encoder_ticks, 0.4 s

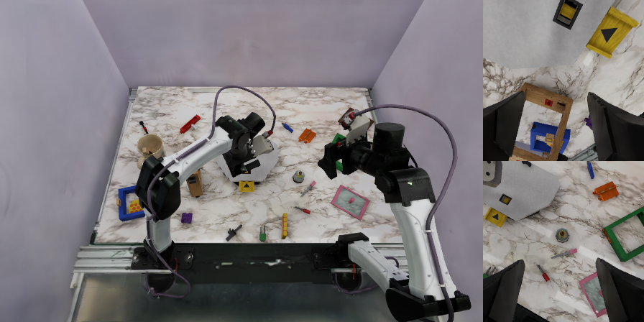R joints 8 51 71 -55 -17 -12, 232 -225 290, 72 40 -56, 49 -87 0, 82. L joints -43 108 96 -67 -3 24, 289 72 128, 19 -9 -98, -90 -41 -14, 71. Camera -162 46 951, 50 -1 -87, -1 -100 1
2135,2627,2851,1423,1850,1912,82,1557,3276,3144,1288,2010,2318,71

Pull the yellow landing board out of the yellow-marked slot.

2135,2627,2851,1423,1850,1912,82,1474,3211,3080,1390,1852,2001,72
